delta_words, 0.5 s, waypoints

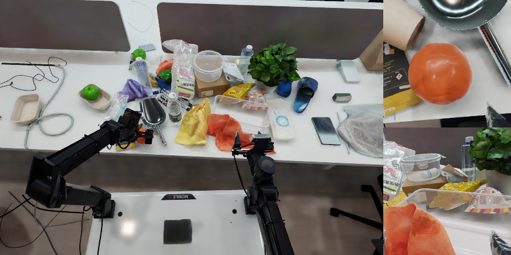R 235 757 437, -9 3 100, 99 10 9, 88. L -233 830 467, 5 90 44, 99 0 -10, 87. Camera 925, 0 85 53, 100 -1 0

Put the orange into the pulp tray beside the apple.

R right 0 L right 6 down 55 away 30 tipaway 0 open 1
